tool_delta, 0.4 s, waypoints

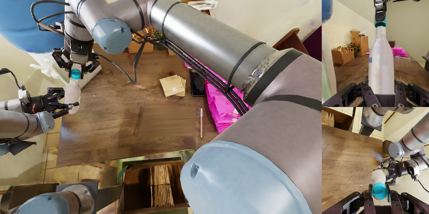R -283 487 343, -41 89 -19, -89 -44 -14, 33. L -342 632 318, 89 25 38, 39 -1 -92, 53. Camera 747, 4 91 41, 100 -4 0

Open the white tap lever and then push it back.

R501500499500500500467 L501502502499500500459
